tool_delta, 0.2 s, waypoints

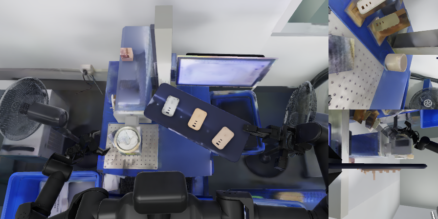R 326 904 256, -96 1 27, -1 -100 1, 7. L -329 1241 294, 72 50 49, 56 0 -83, 106. Camera 1340, -1 94 35, 100 1 0

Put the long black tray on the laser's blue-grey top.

R503511564499503499493 L500500500500500500499
